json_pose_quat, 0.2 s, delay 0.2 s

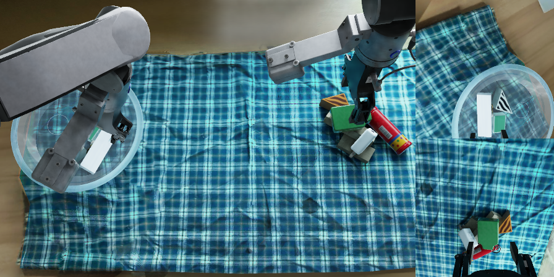R 472 -213 101, -5 0 -100, 100 1 -5, 56. L 458 186 83, 1 28 -96, 48 84 25, 40. Camera 146 -8 865, 34 3 -94, -6 -100 -5
{"right": {"position": [0.472, -0.213, 0.101], "rotation": [0.016, -0.702, -0.712, 0.018], "gripper": 0.056}, "left": {"position": [0.458, 0.186, 0.083], "rotation": [0.029, -0.245, -0.959, -0.137], "gripper": 0.040}}

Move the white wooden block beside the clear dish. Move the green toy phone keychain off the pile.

{"right": {"position": [0.466, -0.213, 0.063], "rotation": [0.010, -0.706, -0.708, 0.011]}, "left": {"position": [0.455, 0.194, 0.046], "rotation": [0.023, -0.252, -0.959, -0.131], "gripper": 0.039}}
